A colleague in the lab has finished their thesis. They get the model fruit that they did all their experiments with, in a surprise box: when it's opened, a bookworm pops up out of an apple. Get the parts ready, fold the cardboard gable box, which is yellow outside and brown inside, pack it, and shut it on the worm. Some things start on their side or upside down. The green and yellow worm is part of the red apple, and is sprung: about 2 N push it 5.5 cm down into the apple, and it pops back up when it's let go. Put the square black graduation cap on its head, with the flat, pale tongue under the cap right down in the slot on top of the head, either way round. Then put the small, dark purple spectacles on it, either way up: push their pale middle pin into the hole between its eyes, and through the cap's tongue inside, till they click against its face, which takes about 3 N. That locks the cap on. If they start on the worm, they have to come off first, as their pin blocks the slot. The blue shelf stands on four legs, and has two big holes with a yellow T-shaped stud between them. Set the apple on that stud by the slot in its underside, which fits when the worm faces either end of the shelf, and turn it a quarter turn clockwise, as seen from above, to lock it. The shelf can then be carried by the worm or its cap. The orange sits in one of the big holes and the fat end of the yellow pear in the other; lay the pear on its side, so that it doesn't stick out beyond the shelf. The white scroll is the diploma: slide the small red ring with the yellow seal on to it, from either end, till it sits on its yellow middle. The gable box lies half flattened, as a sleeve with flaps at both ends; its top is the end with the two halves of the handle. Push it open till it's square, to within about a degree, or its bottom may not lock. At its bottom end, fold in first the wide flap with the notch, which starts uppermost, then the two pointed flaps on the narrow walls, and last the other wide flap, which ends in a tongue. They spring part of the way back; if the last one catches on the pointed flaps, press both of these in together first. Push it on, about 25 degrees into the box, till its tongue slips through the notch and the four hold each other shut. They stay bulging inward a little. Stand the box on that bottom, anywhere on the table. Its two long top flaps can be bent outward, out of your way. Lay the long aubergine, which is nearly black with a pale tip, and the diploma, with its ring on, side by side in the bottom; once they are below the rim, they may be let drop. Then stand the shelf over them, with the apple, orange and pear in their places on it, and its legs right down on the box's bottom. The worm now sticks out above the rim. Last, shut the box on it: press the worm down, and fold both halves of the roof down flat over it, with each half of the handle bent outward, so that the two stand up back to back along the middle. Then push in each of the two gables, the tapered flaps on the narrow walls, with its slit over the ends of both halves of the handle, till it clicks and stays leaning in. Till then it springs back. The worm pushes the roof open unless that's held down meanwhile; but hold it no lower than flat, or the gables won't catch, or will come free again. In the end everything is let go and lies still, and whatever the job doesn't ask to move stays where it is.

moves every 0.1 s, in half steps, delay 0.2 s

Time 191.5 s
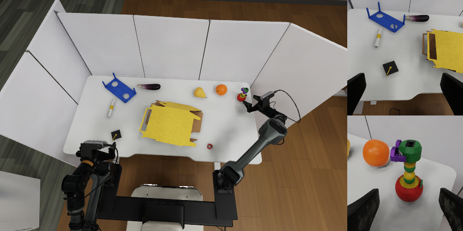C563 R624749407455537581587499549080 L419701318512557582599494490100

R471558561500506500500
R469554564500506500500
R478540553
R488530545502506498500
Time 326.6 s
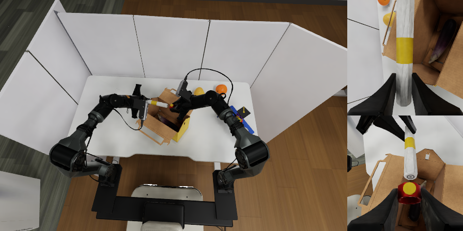C563 R499693360427566520533508594029 L468698373555572543482561423019

R500498504
hold
hold
hold
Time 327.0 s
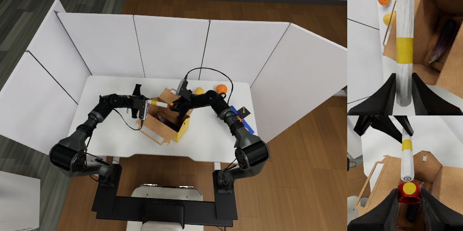C563 R499693361427565522534506594029 L468698373555571543482561423019

R496502500498502502490
R490504500
R486506501498502504490
R484508501498502506490
R488508499496502504490
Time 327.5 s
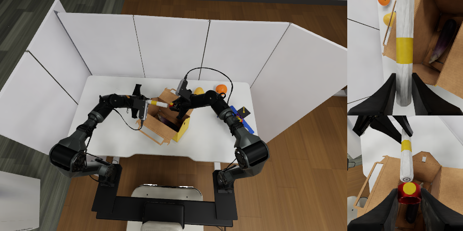C563 R499693362427565523534505594029 L468698373555571543482561423019

R492508496
R496508494
R498506494
R498506494
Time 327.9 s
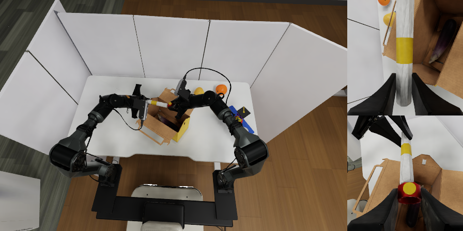C563 R497693362426563523534506594029 L468698373555571544482561423019

R498506496
R500506496
R500504496
R500502498
hold
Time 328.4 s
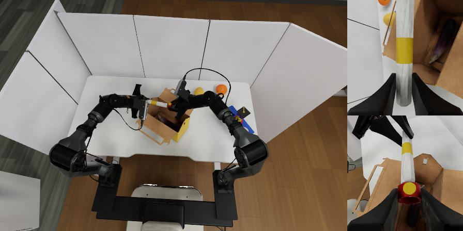C563 R497694362426564522534507594029 L468698373555571544482561423019

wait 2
R498498500
R496498500
R492498502
R490498504
R490498508
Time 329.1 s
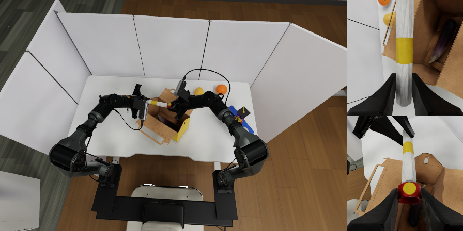C563 R497694361426564522534508594029 L468698373555571544482561423019

R490494510
R492494508
R492494502
R494498502
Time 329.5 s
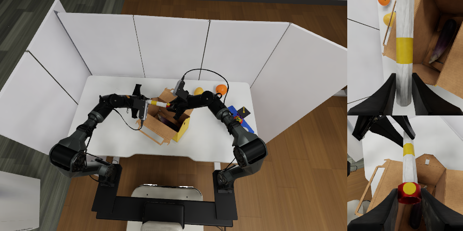C563 R495694362426564521535509593029 L468698373555571544482561423019

R494502502
R494502504
R492504508
R488502509
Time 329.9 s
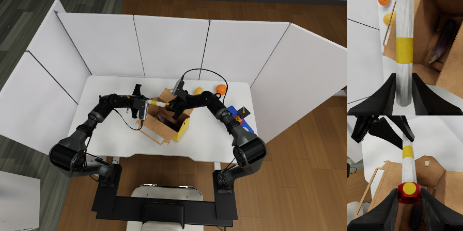C563 R494694362426563522535509593029 L468698373555571543481561423019

R486500509
R486500507
R486500507
R484500507
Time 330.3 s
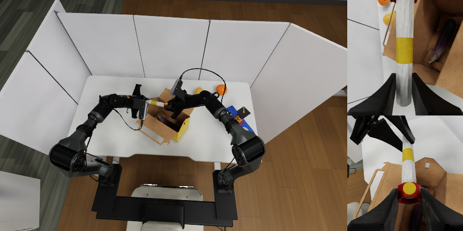C563 R492694363426563522535509593029 L468698373555572543481561423019

R486500507
R486500507
R486500507
R486500507
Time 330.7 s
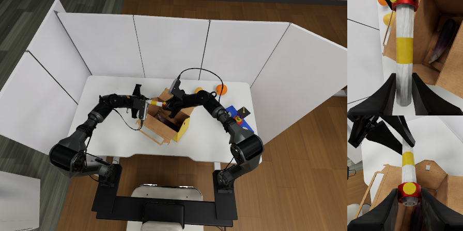C563 R490695364426563522535509593029 L468698373555572543481561423019

R486500507
R484500507
R486500507
R486500507
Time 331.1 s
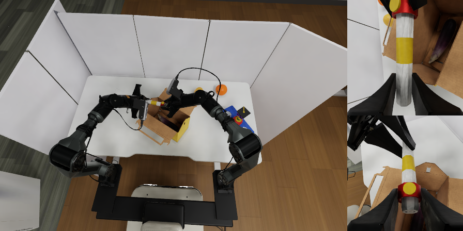C563 R488695365426563522535509593029 L468698373555571543481561423019

R484500507
R486500507
R484500507
R484500507
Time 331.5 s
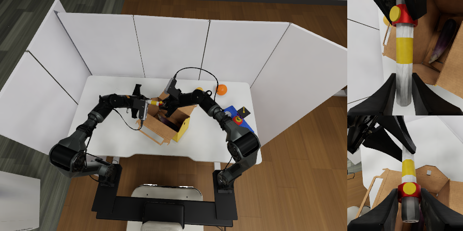C563 R485695365426563522535509593029 L468698373555571543481561423019

R486500507
R486500507504498500490
R484500507
R486500507
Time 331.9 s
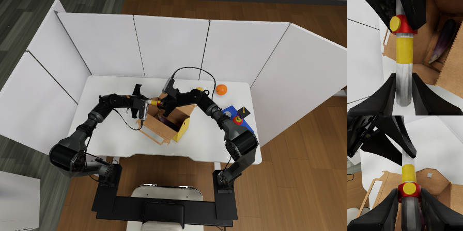C563 R483696366426563522535509593029 L468698373555571543482561423019

R484500507
R484500507
R484500507
R484500507
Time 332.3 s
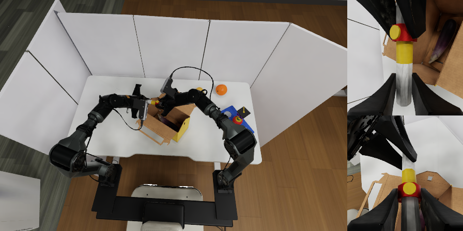C563 R481696367425563522535509593029 L468698373555571543482561423019

R484500509
R486500507
R486500507
R484500507
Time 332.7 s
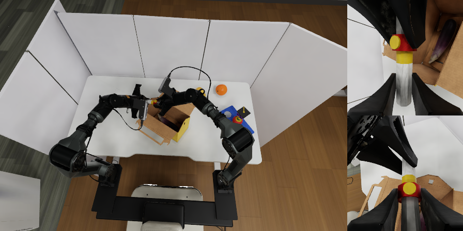C563 R478697368425563522535509593029 L468698373555571543482561423019

R486500507
R490498504
R496498504
R498498502
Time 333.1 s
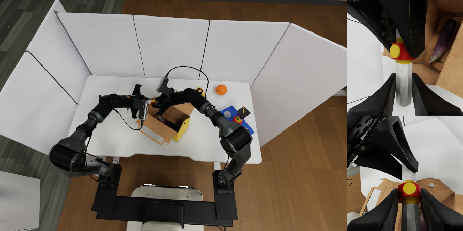C563 R477697369425563522535509593029 L468698373555571544482561423019

hold
hold
hold
hold
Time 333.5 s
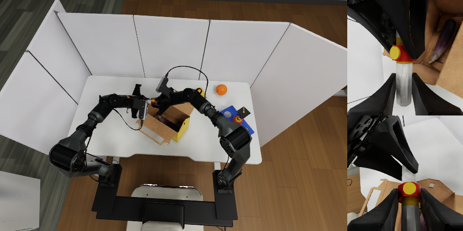C563 R476697369426563522535508593029 L468698373555571544482561423019

hold
hold
R500498502500500500518 L478526497498504504490
R500498502500500500518 L456552492494508508490
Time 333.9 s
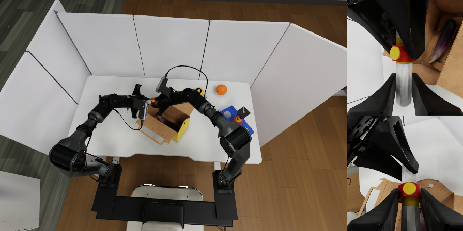C563 R476697369426563522534508594029 L468698373555571544482561423019

R504476502500500500512 L425592486489514515490
R508456502 L407620478483522521490
R518436503498502500500 L464600492479526521490
R530426505 L528570507479528519490
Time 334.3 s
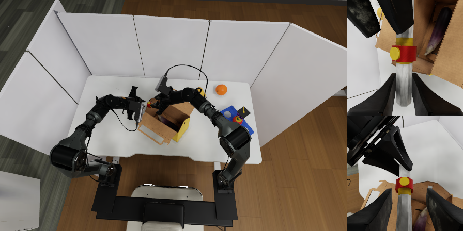C563 R476692370425562523534507594045 L456711373551577538473556422019

R573472525496512494507 L595510520479526519490
R612520547493522488507 L627468526481526519490
R639560561491528486510 L643450525479524521490
R645576565491528484507 L645454523479522523490
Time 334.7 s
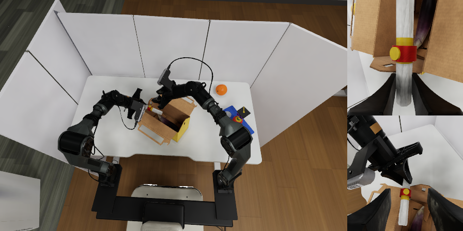C563 R484687374428564526540508591051 L467713378548584525459547422019

R645576563493526486509 L600502505479518523490
R641568563495528488506 L556546491483514521490
R641566565496528490509 L515550485489510515490
R639566567494530490506 L500530492494506508490
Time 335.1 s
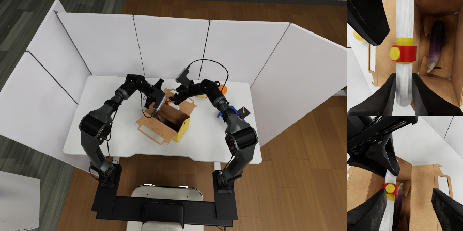C563 R510701386440572535557508582064 L488712381542590511446534423019

R639574569494530490509 L496510494498504506490
R641578567492530490506 L496504492498504504490
R643580567491528488509 L498504492
R643578567491528488506 L498504492
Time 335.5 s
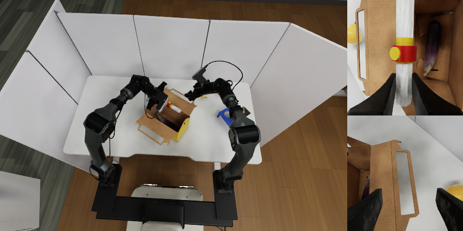C563 R530710396449575542569507572074 L488713381540591510446532423019

R643574569493528486509 L498504494
R645570569495530486506 L498504496
R645568569495530486509 L500502496
R647568567493530488506
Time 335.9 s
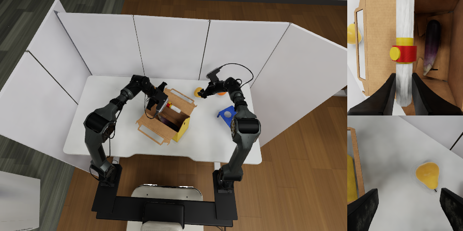C563 R552723408461580545580505560085 L488714381540591509445532423019

R647568567493532488509
R647568567493532488507
R623556554494526490506
R600544541496522492500
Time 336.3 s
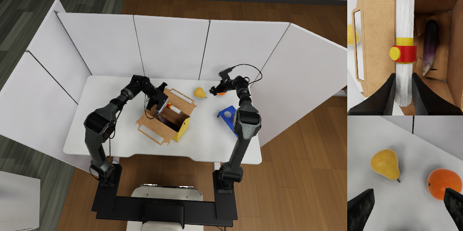C563 R575735420474584548589501546096 L488714380539592509444531423019

R559526517496512496500
R528512503496506498500
R512504495
R506500494
